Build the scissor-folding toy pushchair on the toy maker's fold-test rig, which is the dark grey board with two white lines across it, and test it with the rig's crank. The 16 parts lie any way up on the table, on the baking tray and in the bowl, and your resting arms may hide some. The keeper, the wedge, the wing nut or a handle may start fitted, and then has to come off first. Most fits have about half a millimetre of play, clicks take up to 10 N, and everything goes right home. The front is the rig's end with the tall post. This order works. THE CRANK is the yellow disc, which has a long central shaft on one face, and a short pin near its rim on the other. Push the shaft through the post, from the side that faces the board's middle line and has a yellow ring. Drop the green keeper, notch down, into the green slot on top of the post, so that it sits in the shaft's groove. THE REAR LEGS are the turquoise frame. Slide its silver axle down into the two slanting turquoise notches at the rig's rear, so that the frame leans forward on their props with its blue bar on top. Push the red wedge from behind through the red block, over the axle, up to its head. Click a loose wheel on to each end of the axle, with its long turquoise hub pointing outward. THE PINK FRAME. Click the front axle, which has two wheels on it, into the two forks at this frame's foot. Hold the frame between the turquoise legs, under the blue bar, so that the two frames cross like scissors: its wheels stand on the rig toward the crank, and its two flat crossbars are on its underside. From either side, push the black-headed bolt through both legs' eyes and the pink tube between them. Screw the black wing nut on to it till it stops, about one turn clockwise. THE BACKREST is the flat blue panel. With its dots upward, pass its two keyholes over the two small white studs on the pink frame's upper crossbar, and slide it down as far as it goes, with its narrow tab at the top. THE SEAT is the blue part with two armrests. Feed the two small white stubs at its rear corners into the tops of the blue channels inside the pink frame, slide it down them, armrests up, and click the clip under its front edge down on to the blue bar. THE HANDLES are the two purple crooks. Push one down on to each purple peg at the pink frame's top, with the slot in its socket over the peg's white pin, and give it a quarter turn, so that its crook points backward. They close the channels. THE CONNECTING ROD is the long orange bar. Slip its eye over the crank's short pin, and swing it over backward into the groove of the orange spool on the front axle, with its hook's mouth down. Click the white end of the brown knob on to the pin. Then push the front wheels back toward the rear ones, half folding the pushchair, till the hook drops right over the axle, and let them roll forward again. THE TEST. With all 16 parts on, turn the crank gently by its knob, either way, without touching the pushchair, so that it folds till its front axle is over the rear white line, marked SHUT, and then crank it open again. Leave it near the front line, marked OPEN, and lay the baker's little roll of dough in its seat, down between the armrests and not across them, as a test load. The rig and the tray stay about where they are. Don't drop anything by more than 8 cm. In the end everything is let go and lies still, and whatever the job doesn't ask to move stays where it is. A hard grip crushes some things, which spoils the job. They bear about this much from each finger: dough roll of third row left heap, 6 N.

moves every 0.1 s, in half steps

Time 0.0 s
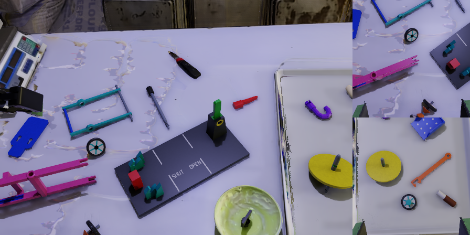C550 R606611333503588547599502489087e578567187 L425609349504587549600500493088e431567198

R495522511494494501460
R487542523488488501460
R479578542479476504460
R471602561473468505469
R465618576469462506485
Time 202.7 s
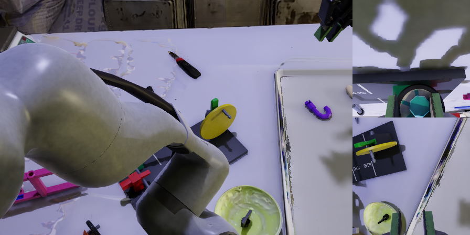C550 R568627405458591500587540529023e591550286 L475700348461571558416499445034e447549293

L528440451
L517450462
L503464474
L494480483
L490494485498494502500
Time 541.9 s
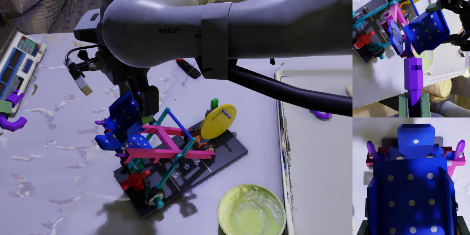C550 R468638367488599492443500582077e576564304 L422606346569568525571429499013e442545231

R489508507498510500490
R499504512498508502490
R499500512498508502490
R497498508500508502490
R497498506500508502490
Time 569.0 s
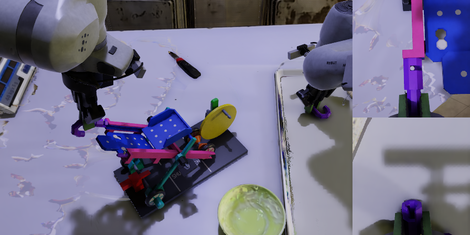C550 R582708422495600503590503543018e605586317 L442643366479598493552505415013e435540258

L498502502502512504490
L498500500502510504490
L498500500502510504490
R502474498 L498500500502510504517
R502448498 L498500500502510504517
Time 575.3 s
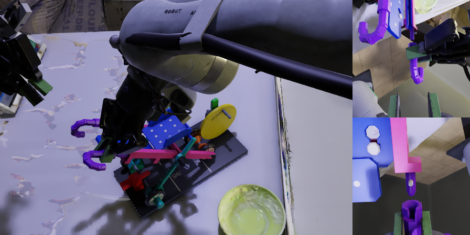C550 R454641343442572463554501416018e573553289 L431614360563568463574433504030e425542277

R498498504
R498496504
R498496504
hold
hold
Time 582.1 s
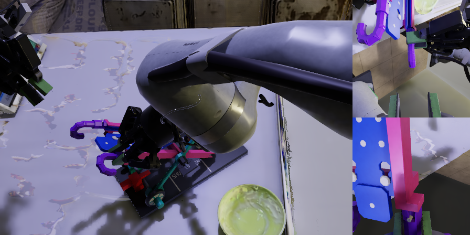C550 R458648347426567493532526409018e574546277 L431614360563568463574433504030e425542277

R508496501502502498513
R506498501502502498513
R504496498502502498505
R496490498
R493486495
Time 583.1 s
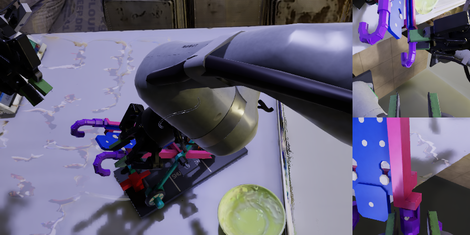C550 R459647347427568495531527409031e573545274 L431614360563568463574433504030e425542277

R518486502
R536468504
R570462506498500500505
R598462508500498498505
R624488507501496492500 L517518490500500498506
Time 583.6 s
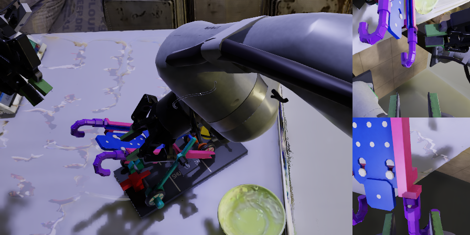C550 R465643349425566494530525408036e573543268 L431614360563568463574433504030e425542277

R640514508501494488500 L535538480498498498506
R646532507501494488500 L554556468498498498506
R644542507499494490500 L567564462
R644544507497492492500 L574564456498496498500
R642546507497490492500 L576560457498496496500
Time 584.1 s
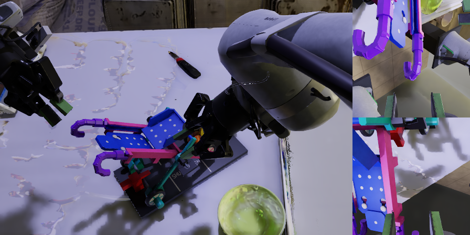C550 R494648352430571494531523408036e570542258 L439625355562568461575434504036e426542274

R644546507497488492500 L573556458501494494500
R644544507495488489500 L575554463501492494500
R642544507495488489500 L559532477501490492500
R640546506495488491500 L542512489501492492500
R636548506495488493500 L526494499501492492500
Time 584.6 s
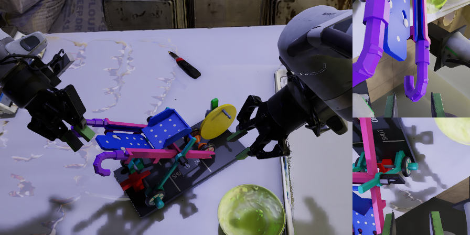C550 R522656355436576492534520408036e574542260 L447635348562568460575435505036e428541269

R636550506493486495500 L519486508503492492500
R634552508493486495500 L519486510503492492500
R634554510492486497500 L519486510501492492500
R631554513492486499500 L515490506501494494500
R631552515492486499500 L510494503
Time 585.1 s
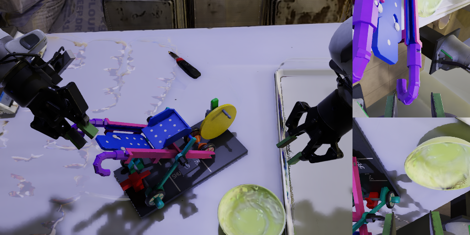C550 R549665356442580489538515409036e582542266 L449634349564567463573432506036e428541269

R630550521492486499500 L504496502
R630548525492486501500
R630550525492486501500
R632552526492486501500
R634556526492488501500
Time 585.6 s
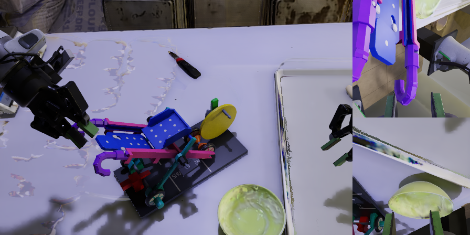C550 R574673358446583485541510409036e595545274 L449633349565566463573432506036e428541268

R634558526492488499500
R636560524492488499500
R636560524492486499500
R638562522492486499500
R640564523492486499500
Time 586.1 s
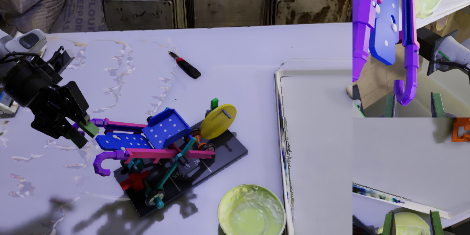C550 R600680362451585482543506410036e609552280 L449633349565566463573432507036e428541268

R642568523492488499500
R643572521492488497500
R645574521492488497500
R645576519492488497500
R627570517490488497500
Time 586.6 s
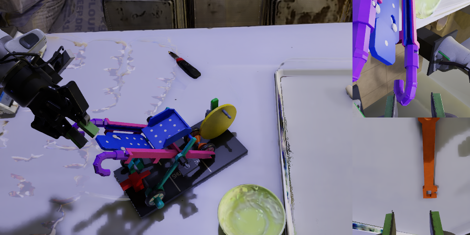C550 R626688365455587480545503411036e621560286 L449633349565566463573432507036e428541268

R611566513490488499500
R573556509492488499500
R542546503492490501500
R520538498494490501500
R513532493492490499500
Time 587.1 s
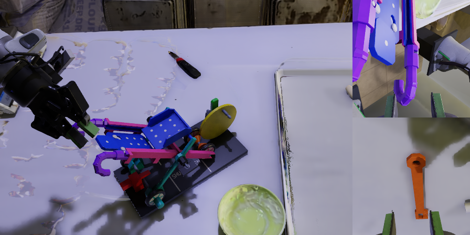C550 R636691368455587479546502411036e627567290 L449633349565566463573432507036e428541268

R511532491494490499500
R509532489492490499500
R507530493494492499500
R504524498496494500500
R502516502
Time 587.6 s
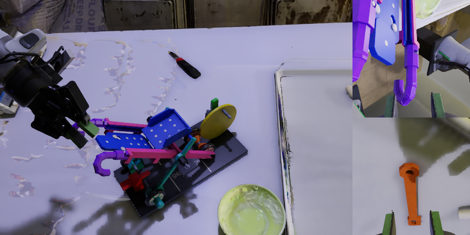C550 R637695366456586475550500413036e628569291 L449633349565566463573432507036e428541268

R502504502
R502496500
R502492498
R502494496
R501494494
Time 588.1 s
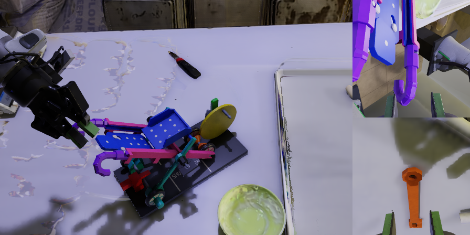C550 R637696367456586474550500413036e629571292 L449633349565566463573432507036e428541268

R501496494
R499496494
R498494496
R498496496
R496496496
R497498494
R497500494
R497502494
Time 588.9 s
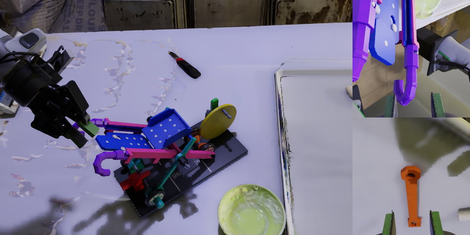C550 R637695367457586474550499414036e628570292 L449633350565566463573432507036e428541268

R496502496
hold
hold
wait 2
R502502504
R490518499 L511516489500500498495
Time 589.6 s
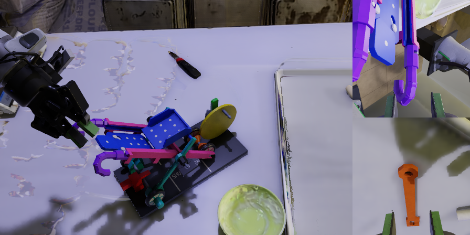C550 R637695366457586474550499414036e628570292 L449633349565566463573432507036e428541268

R478536495 L524532481503498494495
R471550491 L535544474503498492495
R465558488 L544550469503498490500
R467558490 L546548467505498493500
R473556493 L544542469505500493500
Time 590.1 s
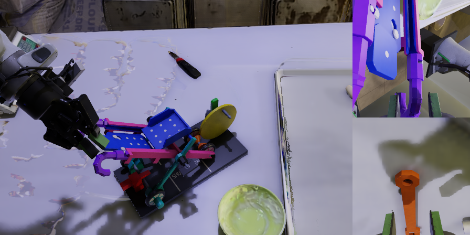C550 R633702363457587474551499414036e628570292 L454639347566565463572431508031e429541268

R482544500 L533528476507500495500
R491530505 L524514483507500495500
R497520510 L515506490506498497500
R499514512 L511500491506498497500
R499514512 L511500491506498497500
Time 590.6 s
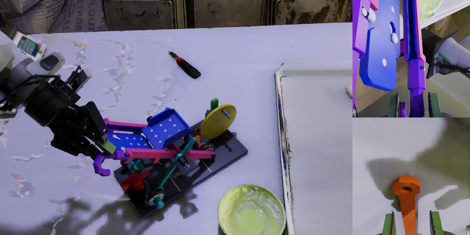C550 R631705362457586474551499414036e628570293 L457642345567565463572431508031e429540268

R499514512 L511502491507498495500
R499512510 L509502491506500497500
R501510510 L505502493
R503506508
R505502509
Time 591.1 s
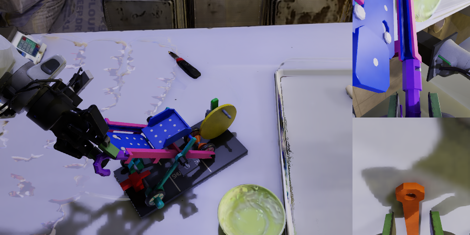C550 R630707363457586474550500414036e629572293 L458643344567565465571430506031e430540265

R505500507 L496500504
R504498504 L496500504
L498502504
hold
R498498496
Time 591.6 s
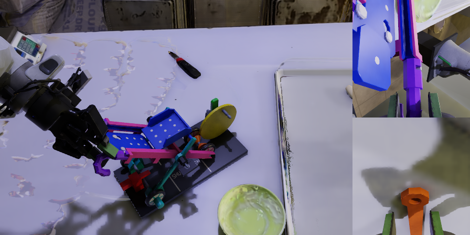C550 R631707364457587475550500413036e629572294 L458642344568565465571429506031e430540265

R498498496
R499498494
R500498496
R500498496
hold
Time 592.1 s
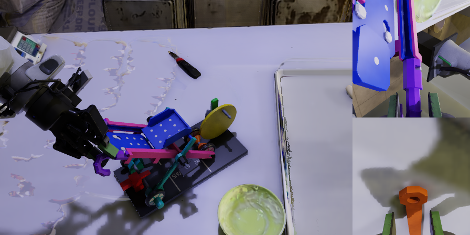C550 R631707364457586474550499413036e629572294 L458643344568565465571429506031e430540265

hold
hold
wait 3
L498498504
L498496504
hold
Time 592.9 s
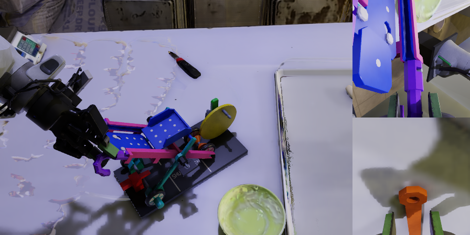C550 R631707363457586474550499413036e629572294 L458643344568565465571429506031e430540265

hold
hold
hold
hold
R500498500500500498464 L500500496498500500470
R500498500500500498464 L500500496498500500470
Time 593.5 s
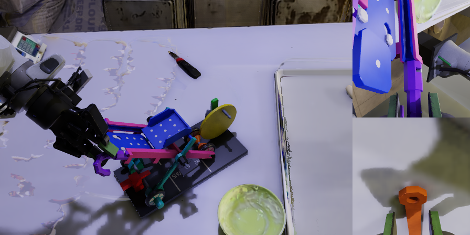C550 R631707363457586474550499413026e629572294 L458643344568565465571429506023e430540266

R500498500500500500466 L500500496498500500470
R500498500500500500483 L500500496498500500485
R500498500500500500487 L500498496498500500486
R500498500500500500487 L500498496498500500486
R498498500500500500487
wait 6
L498500500507508505490
L498500500517518510490
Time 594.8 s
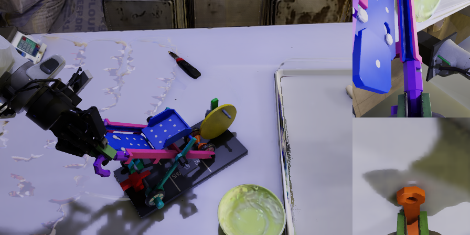C550 R631707364457586474550499413013e629572294 L458643344568565464570429505015e430540265

L498500500526528517490
L496502500533536524490
L496502500539540527490
L496502500541542529490
L494502499541540527490
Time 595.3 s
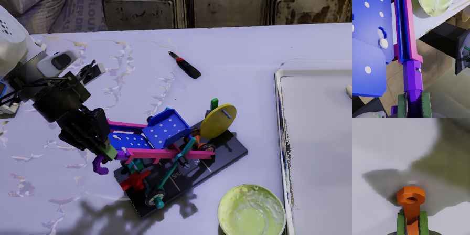C550 R631707364457586474550499413013e629572294 L458642344553576463576437481015e431540262

L494504497541538525490
L494504497532528520490
L493506495525518513490
L493506495517510510490
L493508495513508508490
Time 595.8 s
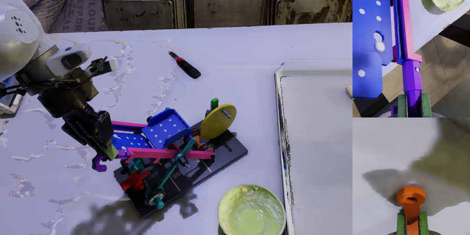C550 R631707364457586474550499413013e629572294 L458642345544583465577445466015e432540257

L493508495513508508490
L493508495513508508490
L495504495511506505490
L496502496508502503490
L496502496
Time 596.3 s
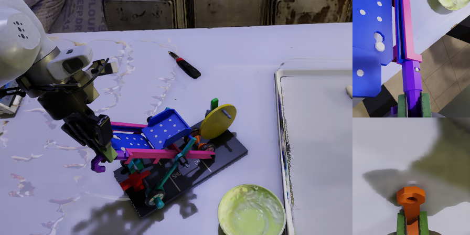C550 R631707364457586474550499413013e629572294 L458643344541586468577449461015e433540255

L498502498
hold
hold
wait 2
R500474500 L498500500504508504490
R500446500 L498502502509514509490
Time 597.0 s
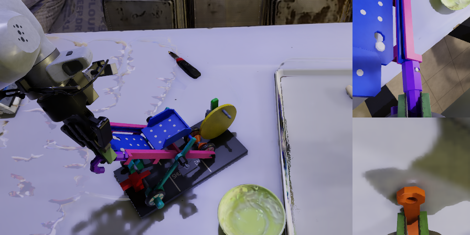C550 R631707363457586474550499414013e629572294 L457643344540586470577450460015e433540253

R482416498504500500490 L500502502515520512490
R464394498506502503490 L504500502519522512490
R432388494511500505490 L504498502517516510490
R409390487515500508490 L504498500511508505490
R395398484521498509490 L502500500508502503515
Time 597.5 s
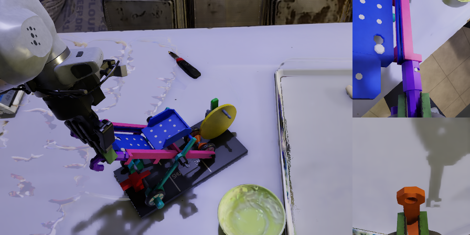C550 R623690364456587476550502414013e621562288 L457643344531591472575459448015e433540250

R389406481527496511490 L500502500504500500515
R391412485535494512490 L493480507502500500515
R394418490541494513490 L484454514502500500508
R396424498547492512490 L494434538504498498500
R397428504549492512490 L505418559506496497500
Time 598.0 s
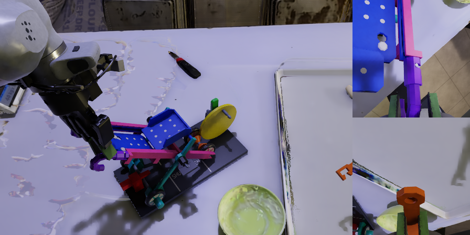C550 R597671363447584492551524417013e603547274 L456639346531592475575461446029e433540249

R394434512555492513490 L540438585508492497500
R391440521559492513490 L572466603511490495500
R392452532563490513490 L601496615509486493500
R390462541567490514490 L624518627509484491500
R389474555571490516490 L629532634509484489500
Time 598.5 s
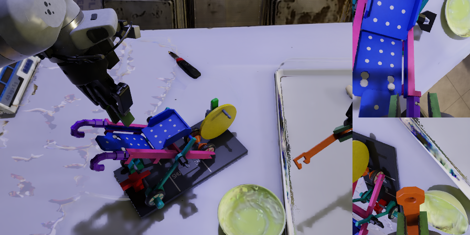C550 R576662366437576514548554431013e586542265 L465633360531594486576467444029e434540253

R384484565572490519490 L629538636510482487500
R385496573572488519490 L627542636510482485500
R386504581572488521490 L625544634508482485500
R387516591574488523490 L614542622506482485500
R386526599573488527490 L606540611506484487500
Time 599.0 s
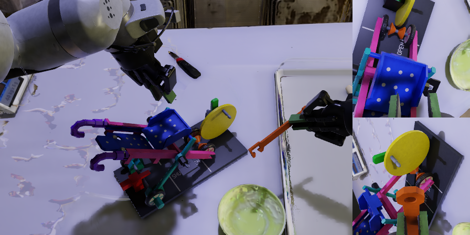C550 R550661376426553541543585469013e586543268 L486642382534594499578471445029e437541271

R387536607573488531490 L577528582501486488500
R389538620573490533490 L552516554497488490500
R403536625567494532490 L532504534495490489500
R415536623561496531490 L523498525495490489500
R448528601542500523490 L520498520495490489500
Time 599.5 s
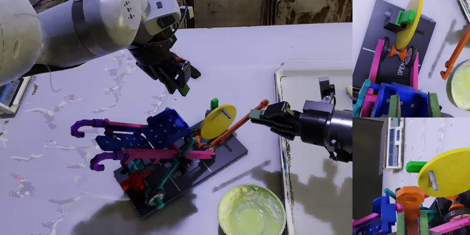C550 R532667386416525548531595506013e605555288 L492644388535594502579471445029e438543279

R476516580526504517490 L520500518495490491500
R495502560515506510490 L516502516495492493500
R503488547512506503490 L511504513496494496500
R503482539510506501490 L507504509
R502484534510504499490 L504504504
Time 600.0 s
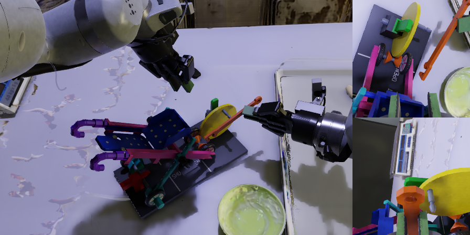C550 R529670393414515550525596514013e613564297 L494644390539592501580467450029e438543281

R501488528508504501490
R500494518
R501500508 L498496496
R502506502 L498496496
R502506500 L498496496
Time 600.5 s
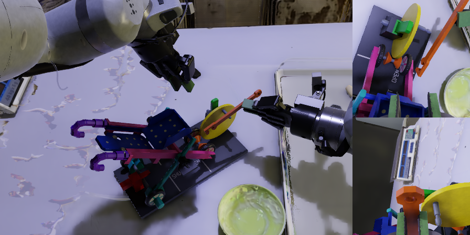C550 R529668396415513551525595516013e612564298 L494645391539592501580467450029e439544282

R502506500 L498496496
R500506500 L498496496
L496496496
L496496496
L496498496
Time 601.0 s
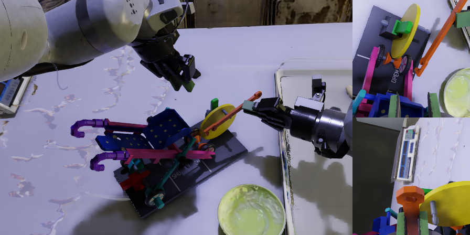C550 R529669396415513551524596516013e613565298 L494644391539592501580467450029e439544282

L496498496
L496500496
L496502496
L496504496
L496504496
L498504496
L498502496
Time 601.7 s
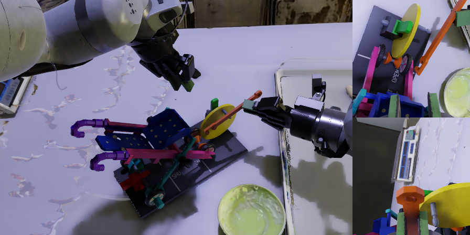C550 R529669396415513552524596516013e613566299 L494644391539592501580467450029e438543281

hold
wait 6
R485512488
R470524480
R455538471
R446548463
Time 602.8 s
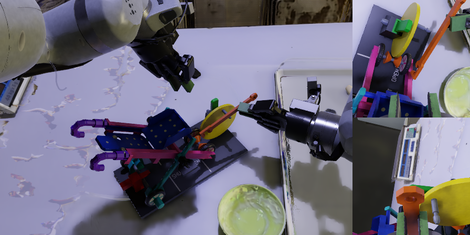C550 R525670394415512551524596517013e613567300 L494644390539592501580467450029e438543281

R446556461498500498490
R448558462
R456556467
R461552471
R470544478
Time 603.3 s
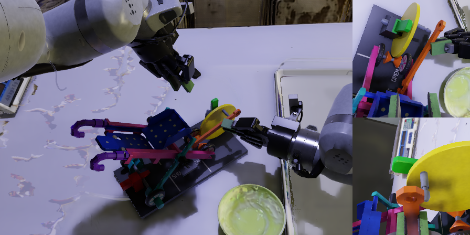C550 R515678388415512551524596517013e612572305 L494644390539592501580467450029e438543281

R478536483
R489526491496502496490
R496518496496502496490
R500514498
R502512500
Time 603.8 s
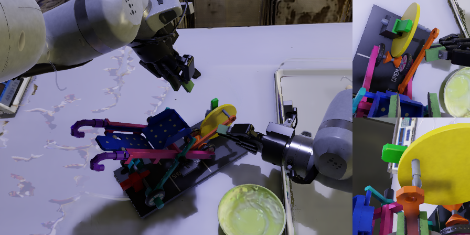C550 R513680387415512551524596517013e612574307 L494644390539592501580467450029e438543281

R502512500
R502510500
R500508500
R498506500
hold
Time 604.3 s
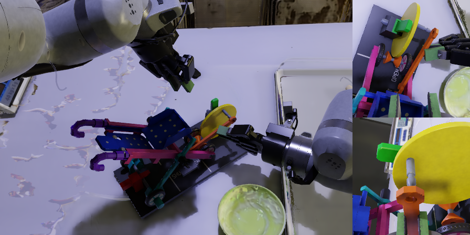C550 R513682387415514551525596515013e611574307 L494644390539592501580467450029e438543281

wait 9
R500500502
R498500504
R497500508
R495502509
R493502511
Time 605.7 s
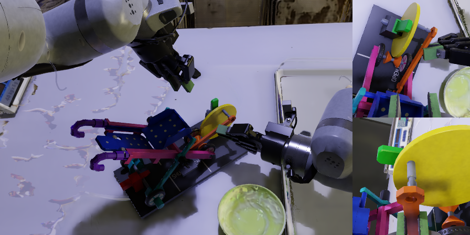C550 R512681388415514551526595516013e611574307 L494644390539592501580467450029e438543281

R492504513
R490504515
R490504515
R493504511
R497502508
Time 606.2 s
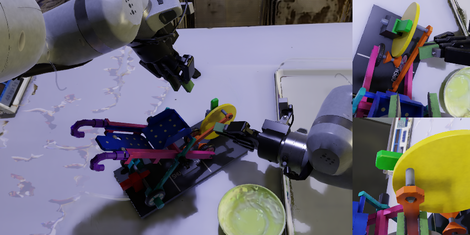C550 R511682389415514551526595517013e610574308 L494644390539592501580467450029e438543281

R499502506
R502502504
hold
hold
hold
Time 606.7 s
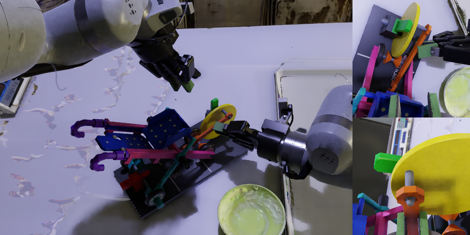C550 R511682390415514551526595516013e610575309 L494644390539592501580467450029e438543281

hold
hold
hold
R498500500500496498490
R496500504500494496490
